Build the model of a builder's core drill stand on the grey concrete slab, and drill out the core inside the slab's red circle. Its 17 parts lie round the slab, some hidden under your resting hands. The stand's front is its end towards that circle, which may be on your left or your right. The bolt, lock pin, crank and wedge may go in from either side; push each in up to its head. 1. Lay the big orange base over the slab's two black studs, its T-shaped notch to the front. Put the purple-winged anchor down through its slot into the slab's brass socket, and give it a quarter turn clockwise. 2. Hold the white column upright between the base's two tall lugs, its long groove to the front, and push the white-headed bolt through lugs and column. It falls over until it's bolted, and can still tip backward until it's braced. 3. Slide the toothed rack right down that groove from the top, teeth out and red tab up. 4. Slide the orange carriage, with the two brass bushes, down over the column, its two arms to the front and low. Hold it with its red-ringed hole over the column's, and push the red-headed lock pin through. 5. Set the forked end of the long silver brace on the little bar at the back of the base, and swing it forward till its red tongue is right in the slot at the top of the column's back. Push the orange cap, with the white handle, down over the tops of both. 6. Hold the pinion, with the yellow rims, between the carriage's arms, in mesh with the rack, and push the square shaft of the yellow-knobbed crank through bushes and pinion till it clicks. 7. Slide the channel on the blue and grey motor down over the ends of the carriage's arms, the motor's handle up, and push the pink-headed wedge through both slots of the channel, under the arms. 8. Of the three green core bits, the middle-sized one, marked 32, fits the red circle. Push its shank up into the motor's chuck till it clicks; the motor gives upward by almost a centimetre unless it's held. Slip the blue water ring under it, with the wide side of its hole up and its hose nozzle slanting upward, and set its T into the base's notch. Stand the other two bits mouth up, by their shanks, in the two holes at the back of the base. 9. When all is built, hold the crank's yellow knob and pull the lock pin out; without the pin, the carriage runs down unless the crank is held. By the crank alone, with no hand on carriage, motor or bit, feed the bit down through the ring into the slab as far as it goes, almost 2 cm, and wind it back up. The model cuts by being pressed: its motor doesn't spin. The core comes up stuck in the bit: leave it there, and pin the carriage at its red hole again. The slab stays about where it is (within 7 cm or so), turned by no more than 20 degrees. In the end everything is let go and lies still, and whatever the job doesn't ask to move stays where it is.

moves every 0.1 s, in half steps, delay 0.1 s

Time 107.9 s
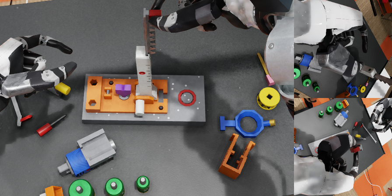C567 R500613329416554491507528596011e554610279 L474634323594524526533465412025e451626249

hold
R498502500
R500502502
R500502502
R500502500
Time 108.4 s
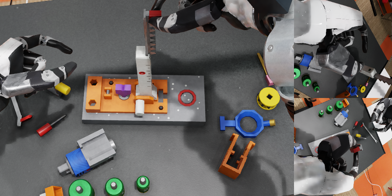C567 R500613329416554491507527596011e554610279 L474634323594524526533465412025e451626249

R500504498
R500504498
R500502502
R502502502
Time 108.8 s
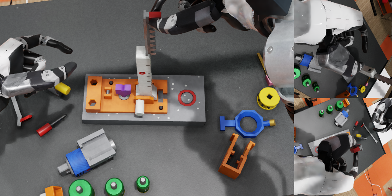C567 R500614328416554491507527596011e554610279 L474634323594524526533465412025e451626249

R502502500
R500502500
R500504500
hold
hold
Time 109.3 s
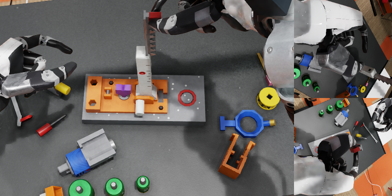C567 R500614329416554491507527596011e554611279 L474634323594524526533465412025e451626249

hold
hold
R500520500
R502540500
R502552500502500500494
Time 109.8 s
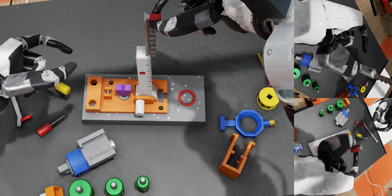C567 R500618329416554491507528596011e554613278 L474634323594524526533465412025e451626249

R502552500
R500554500
R500554500
R500556500502498500494
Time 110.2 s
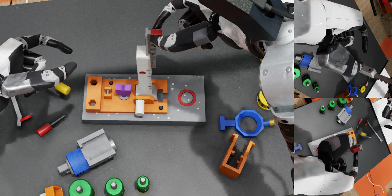C567 R500628329416554492508527596011e554620274 L474634323594524526533465412025e451626249

R500556500
R498552498
R498544500
R496534498
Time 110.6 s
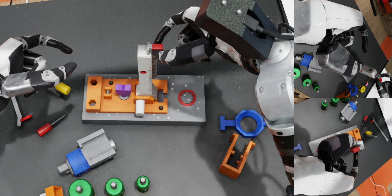C567 R501637329417555492508526596011e554624271 L474634323594524526533465412025e451626249

R496528498
R498526498
R498524498
R498524498
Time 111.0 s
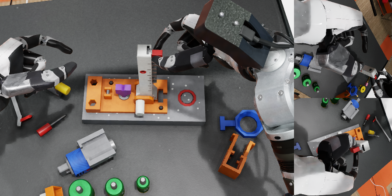C567 R501641329416554492507525597011e554626269 L474634323594524526533465412025e451626249

R497524496
R499524496
R501522494
R501520494
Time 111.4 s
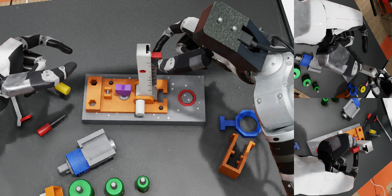C567 R501643329416554492507524597011e553627268 L474634323594524526533465412025e451626249

R501516494
R499512496
R499510494
R499508494
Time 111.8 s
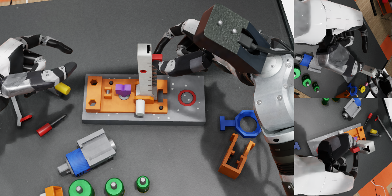C567 R501644329416554492507524597011e554627268 L474634323594524526533465412025e451626249

R499508494
R499508496
R499508496
R499508496
R499506496
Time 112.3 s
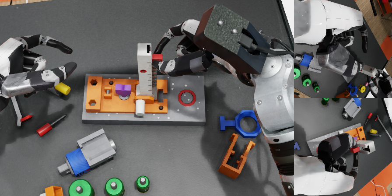C567 R501644329416554493507524597010e554628268 L474634323594524526533465412025e451626249

R499506496
R501506496
R501506496
R501504496
R502504498
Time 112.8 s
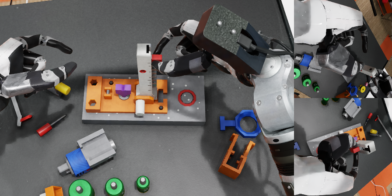C567 R501644329416554492507524597010e554628268 L474634323594524526533465412025e451626249

R502504498
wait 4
R500500502500500500518
R499496504502500500518
R499498504502500500511
R497482512510500501500
R492474513512498502500
